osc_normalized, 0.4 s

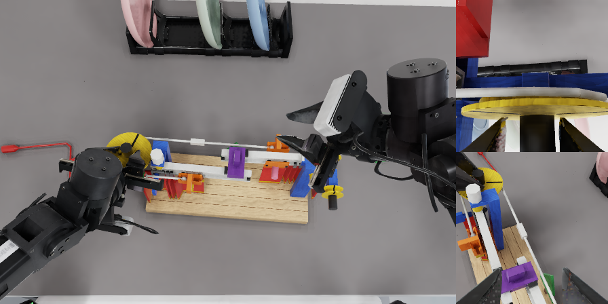R 274 -104 334, 39 72 -57, 90 -44 4, 36. L 303 156 177, 78 -16 -60, 20 98 0, 30. Camera -5 9 853, 42 -4 -91, 0 -100 4

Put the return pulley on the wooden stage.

[0.000, 0.000, 0.000, 0.000, 0.000, 0.000, 0.16, -0.072, 0.008, 0.052, -0.002, 0.002, 0.004, 0.29]
